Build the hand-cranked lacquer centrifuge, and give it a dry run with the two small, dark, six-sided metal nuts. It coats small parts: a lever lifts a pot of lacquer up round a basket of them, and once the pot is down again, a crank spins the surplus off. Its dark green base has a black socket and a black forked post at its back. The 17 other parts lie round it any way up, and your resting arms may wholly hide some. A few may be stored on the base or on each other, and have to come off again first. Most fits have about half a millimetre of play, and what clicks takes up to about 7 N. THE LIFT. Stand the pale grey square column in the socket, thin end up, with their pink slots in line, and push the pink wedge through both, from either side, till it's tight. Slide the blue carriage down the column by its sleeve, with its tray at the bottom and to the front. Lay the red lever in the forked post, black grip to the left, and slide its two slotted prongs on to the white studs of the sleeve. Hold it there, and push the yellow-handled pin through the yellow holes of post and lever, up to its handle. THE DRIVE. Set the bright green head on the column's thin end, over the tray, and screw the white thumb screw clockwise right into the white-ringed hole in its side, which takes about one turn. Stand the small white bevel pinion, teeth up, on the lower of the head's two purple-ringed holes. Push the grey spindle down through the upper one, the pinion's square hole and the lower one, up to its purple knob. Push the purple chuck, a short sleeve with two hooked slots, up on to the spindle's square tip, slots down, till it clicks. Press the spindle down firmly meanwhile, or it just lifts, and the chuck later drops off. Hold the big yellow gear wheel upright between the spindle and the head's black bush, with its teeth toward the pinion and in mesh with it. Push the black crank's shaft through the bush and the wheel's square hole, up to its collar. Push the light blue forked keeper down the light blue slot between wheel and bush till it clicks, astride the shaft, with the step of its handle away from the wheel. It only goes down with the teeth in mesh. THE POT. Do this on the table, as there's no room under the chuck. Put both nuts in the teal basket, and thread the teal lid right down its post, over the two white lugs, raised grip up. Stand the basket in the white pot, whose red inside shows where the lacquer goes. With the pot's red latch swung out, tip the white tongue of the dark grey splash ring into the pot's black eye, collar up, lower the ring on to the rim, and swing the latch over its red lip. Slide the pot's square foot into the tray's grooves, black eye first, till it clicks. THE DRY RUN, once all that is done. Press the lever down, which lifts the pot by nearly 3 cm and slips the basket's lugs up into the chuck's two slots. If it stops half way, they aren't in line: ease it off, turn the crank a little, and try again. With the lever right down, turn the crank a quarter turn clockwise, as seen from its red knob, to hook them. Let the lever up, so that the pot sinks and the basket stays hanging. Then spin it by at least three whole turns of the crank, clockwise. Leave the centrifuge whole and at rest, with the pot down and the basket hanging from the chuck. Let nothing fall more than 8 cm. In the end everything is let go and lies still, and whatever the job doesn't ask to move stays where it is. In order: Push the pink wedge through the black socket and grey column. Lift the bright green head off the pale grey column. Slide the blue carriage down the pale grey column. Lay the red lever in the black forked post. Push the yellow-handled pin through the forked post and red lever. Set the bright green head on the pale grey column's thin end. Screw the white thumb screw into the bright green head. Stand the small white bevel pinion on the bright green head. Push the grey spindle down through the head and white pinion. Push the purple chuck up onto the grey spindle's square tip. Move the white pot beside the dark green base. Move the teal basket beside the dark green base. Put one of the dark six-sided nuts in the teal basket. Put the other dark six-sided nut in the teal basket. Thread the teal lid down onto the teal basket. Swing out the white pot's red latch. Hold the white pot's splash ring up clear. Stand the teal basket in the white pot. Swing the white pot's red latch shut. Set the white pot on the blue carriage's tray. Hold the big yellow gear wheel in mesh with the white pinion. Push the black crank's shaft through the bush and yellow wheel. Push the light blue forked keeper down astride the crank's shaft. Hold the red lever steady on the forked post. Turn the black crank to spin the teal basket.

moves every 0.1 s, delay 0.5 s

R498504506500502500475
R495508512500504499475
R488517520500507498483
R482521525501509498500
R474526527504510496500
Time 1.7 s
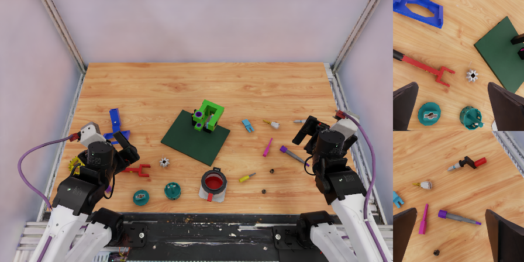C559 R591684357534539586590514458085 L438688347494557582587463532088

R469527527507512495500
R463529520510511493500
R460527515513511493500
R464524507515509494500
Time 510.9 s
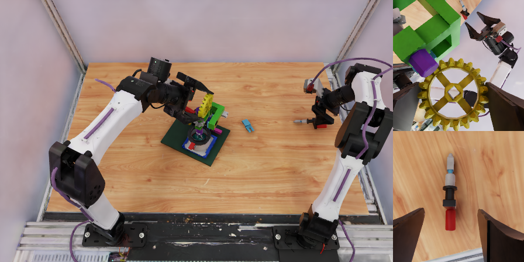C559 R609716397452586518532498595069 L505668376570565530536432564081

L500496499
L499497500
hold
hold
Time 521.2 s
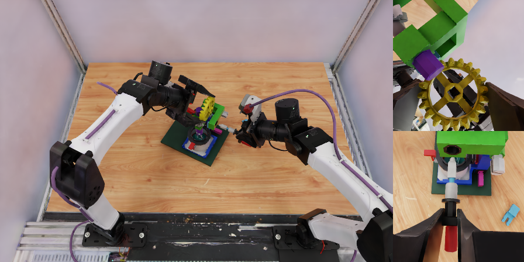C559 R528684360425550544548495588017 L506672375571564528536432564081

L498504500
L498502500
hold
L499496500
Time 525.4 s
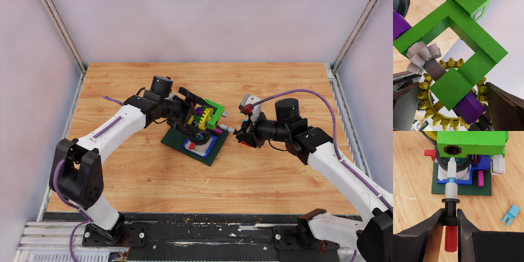C559 R528684360425550543548495588017 L506684375571563530535431563081

L500504500
hold
hold
hold
L499500500
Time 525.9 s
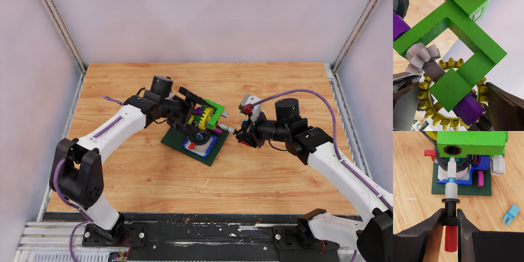C559 R528684360425549544548495588017 L506685376571563530535431563081

L497500501
L497500501
hold
L501500498
L501500497
L501500498
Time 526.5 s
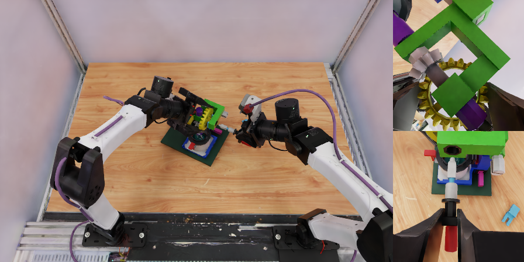C559 R528684360425549543548495588017 L505685376571564530535431564081

L501500498
L501500498
hold
hold
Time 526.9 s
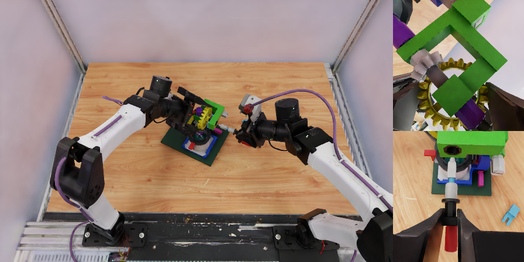C559 R528684360425549543548495588017 L505685377571564530535431563081

hold
R497499501
R494499503
R492499504
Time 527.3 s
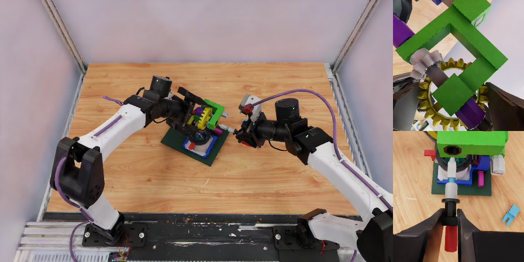C559 R528684360425549543548495588017 L505685376571563530535431563081

R492499506
R493498507
R493497509502503501490
R496497508502503501490
R498497508503503501490
R499498508503503500490
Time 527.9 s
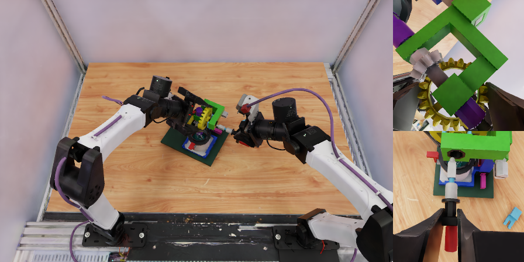C559 R526684360424550541545496589017 L505685376571563530535431563081

R499498508503503500490
R499498508503503500490
R499497508503503501490
R500498508502503501490
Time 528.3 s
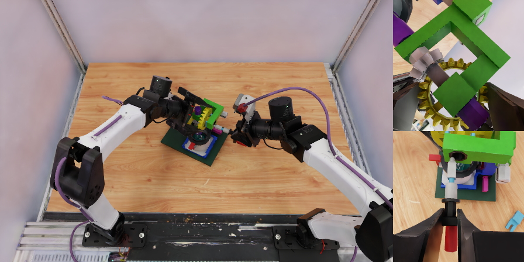C559 R524684360424550541545497589017 L505685376571564530535431563081

R500497507502503501490
R500497506503502501490
R500497506503502501490
R499497505503501501490
R499497505503501501490
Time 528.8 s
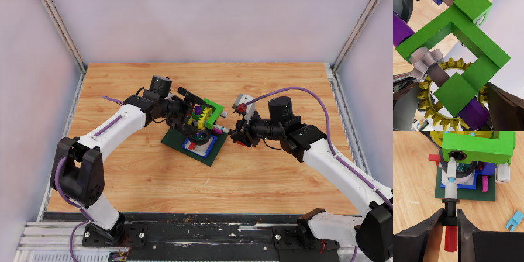C559 R524684360424550541546497589017 L505685376571564530535431563081

R499497505503501501490
R499497505503501501490
R501496503502502501490
R503496500502503500490 L500498500
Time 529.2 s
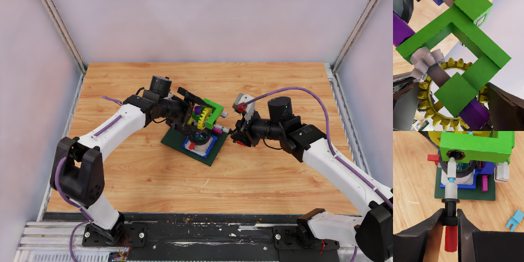C559 R524684361424550542547497588017 L504685376571564530535431564081

R504496500502503500490
R505496497501504500490
R507495495501505500490
R508495494500504500490
R507498493
R507503491498502499490 L500498500
R506504491497501499490 L500498500
R506504491 L500498500
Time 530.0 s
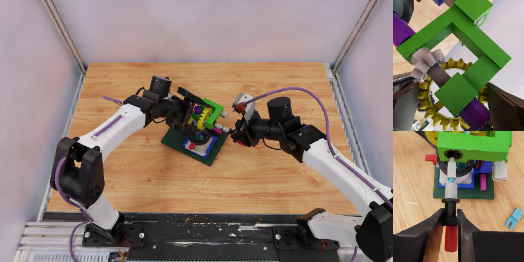C559 R525684361426550545550496587017 L504685376571564530535431564081

R506504491
R506504491 L500498500
R506504491
R505504493
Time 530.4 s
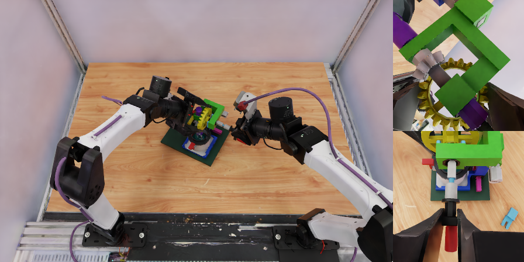C559 R525682362427549547552495585017 L504686376571564529535432564081

R503506495
R502510497496500498490
R501511497496499498490
R500508498497499499490
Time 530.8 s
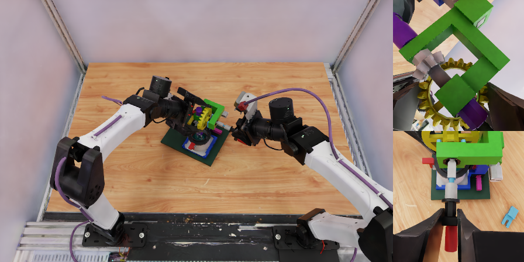C559 R526681361427549548552495585017 L504686376571564529535432564081

R499506499
R499504500
hold
hold
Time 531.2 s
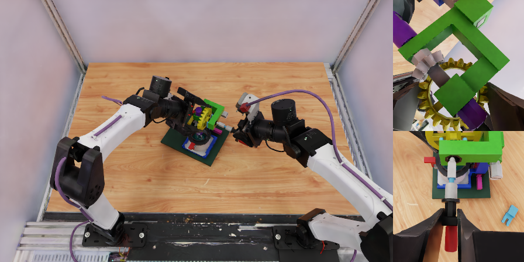C559 R526681359427549547552495585017 L504686376571564529535432564081

R499498500
R500498501
R500498501
R500498501
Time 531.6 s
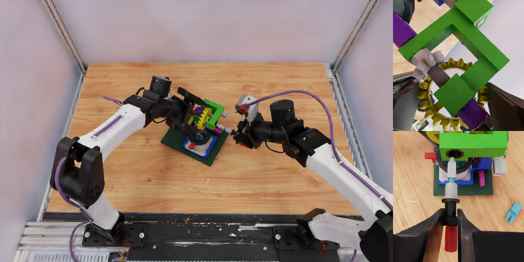C559 R526683359427551546552496586017 L504686376571564529535432564081

R500498501
R500498501
hold
hold
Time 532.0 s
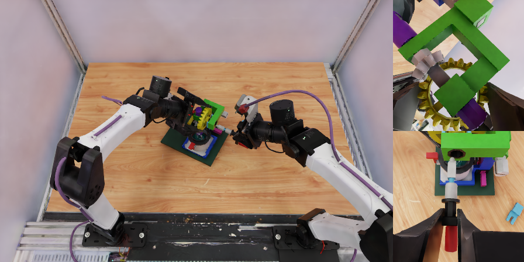C559 R526683359427551545551497586017 L504686376571564529535432564081

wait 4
R501499504502500500490
R501499507502499500490
R501499508503498500490
R500499506503498500490
R498497504503498501490
R497495502503498501490
R497496502503498501490
R498497502
R498497502
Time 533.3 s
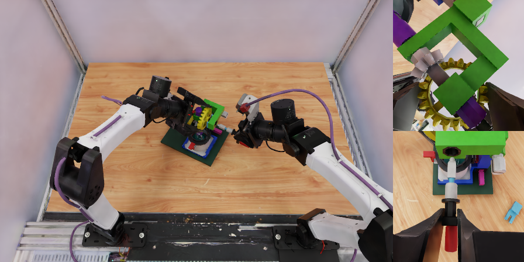C559 R527684360427552546552497586017 L504685376571564530535431564081

R499498502
hold
hold
hold
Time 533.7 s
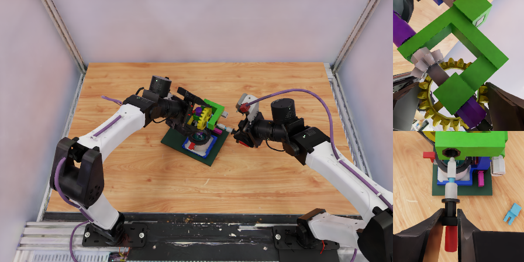C559 R527683360426550545550496586017 L504685376571564530535431564081

hold
hold
R497500500
R494499500500499500490
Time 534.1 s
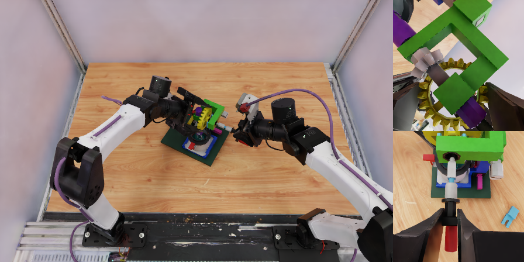C559 R526683361426549546550495587017 L504685376571564530535431564081

R494499500
R493498502
R491496502
R491495502
R493495502
R495495502
R496495502
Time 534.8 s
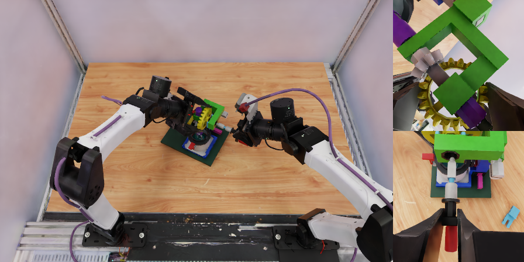C559 R526684361426550545550495587017 L504685376571564530535431564081

R496495502
R496495502
R496496502
R499497501
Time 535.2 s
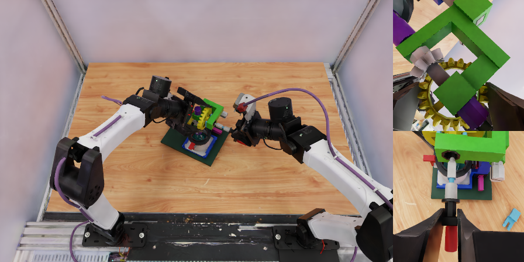C559 R525684361425550544549495587017 L504685376571564530535431564081

R500497501
hold
hold
hold
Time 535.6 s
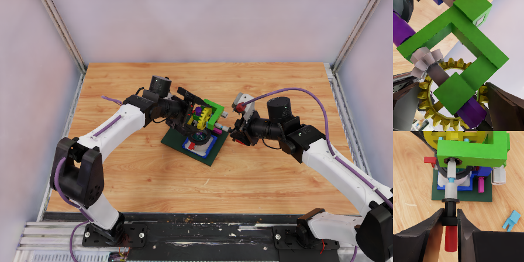C559 R524684362425550544548495588017 L504685376571564530535431564081

hold
hold
R496498502
R491496505502499501490
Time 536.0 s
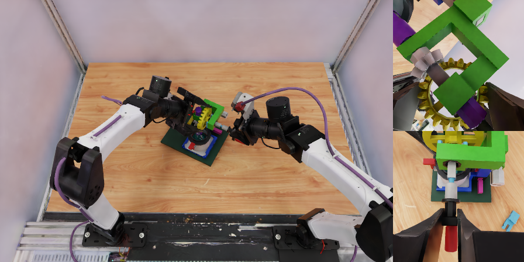C559 R524683362426549545549495587017 L504685376571564530535431564081

R487495507
R486495509502500502490
R484495509502500502490
R484495509502500502490
R483495510502500502490
R483494510502500502490
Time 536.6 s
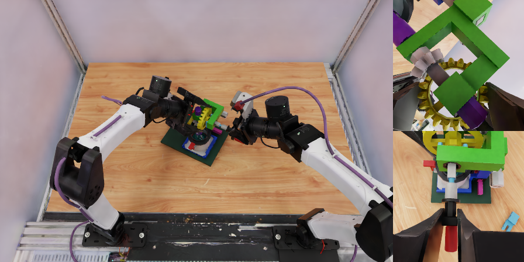C559 R522683363426549545549494587017 L504685376571564530535431564081

R482494510502500503490
R482494509502499503490
R484491508503499504490
R485487507505498505490
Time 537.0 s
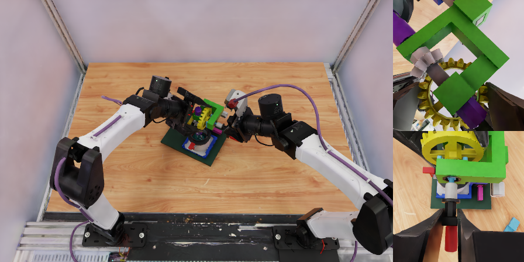C559 R518683365426550546550494587017 L504685376571564530535431564081

R488490506505498503490 L503500498
R490493505504498503490 L503500498
R492496504503498502490 L503500498
R493498503502499501490 L503500498
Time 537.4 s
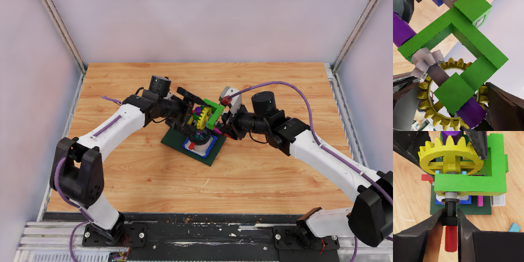C559 R515683367426550546551495586017 L504685377571564530535431564081

R495500502501499500490 L503500498
R496501502 L502500498
R495501502 L502500498
R495501502 L502500499
R495501502 L502500499
R495501502 L502500499
R495501502 L502500499
R495501502 L502500499
R495501502 L502500499
R495501502 L502500499
R495501502 L500500500
R495501502 L497500501500499500490
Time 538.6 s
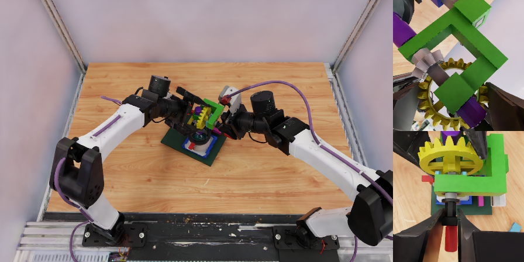C559 R515683367427550546551495586017 L504685377571564531535431564081

R495501502 L497500501
R495501502 L497500501
R495501502 L498500501
R495501502 L498500501
R495501502 L498500501
R495501502 L498500501
R495501502 L498500501
R495501502 L498500501
R495501502 L498500501
R495500502 L498500501
R495501502 L498500501
R495501502 L498500501
R495501502
R495501502
R496501502
R496501502
R496501502
R496501502 L500500500500500500514
R496501502 L500500500500500500508
R496501502 L500500500500500500507
hold
L500503500
L500503500
L500503500
L500503500
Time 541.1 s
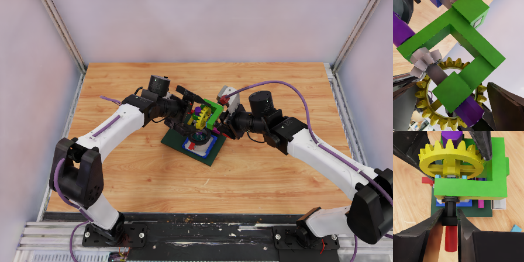C559 R514683367426549546550495586017 L503684377571564531534431564087

L500503500
L500503500
L500502500
L500502500
L500502500
L500503500
L500503500
L500502500
L500502500
L500502500
L500502500
L500502500
L500502500
hold
L500502500
L500502500
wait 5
R500500499500500500516
R500500499500500500516
R500501499500500500514
hold
hold
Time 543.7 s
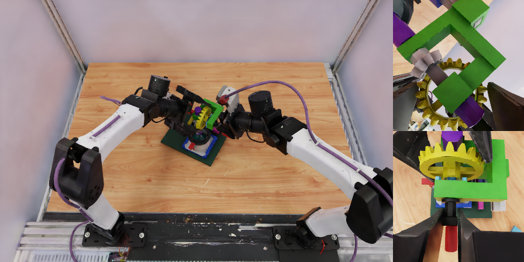C559 R514683367426549546550495586017 L504685377571564531534431564087

hold
hold
hold
hold
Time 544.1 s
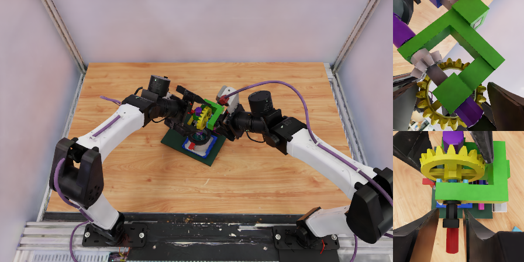C559 R513683367426549546550495587032 L504685377571564531534431564087

R502501500
R502502500
R502502500
R501503500
R501503500
R501503500
R501503500
R501503500
R501502500
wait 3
R506494496499500500540 L491496497499501500500
